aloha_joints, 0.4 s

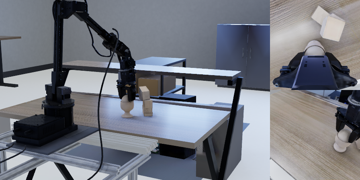R joints -19 4 32 1 48 2, 268 -93 74, 8 -4 -100, -38 -92 1, 40. Camera -936 -734 374, 87 44 -20, 45 -89 0
[-0.335, 0.078, 0.561, 0.020, 0.837, 0.038, 0.72]

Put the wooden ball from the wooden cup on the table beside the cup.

[-0.334, 0.060, 0.532, 0.019, 0.885, 0.039, 0.54]
